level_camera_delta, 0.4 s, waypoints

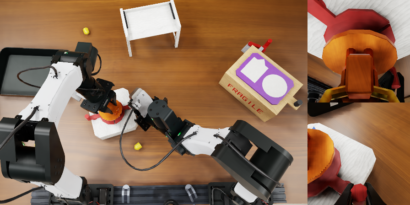R -65 832 260, -64 51 57, 65 -3 76, 15. L -135 797 235, 35 92 -19, 46 1 89, 25. Camera 903, 0 95 30, 100 0 0

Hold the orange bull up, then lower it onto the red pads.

R504511499498501497485 L500500500500500500488
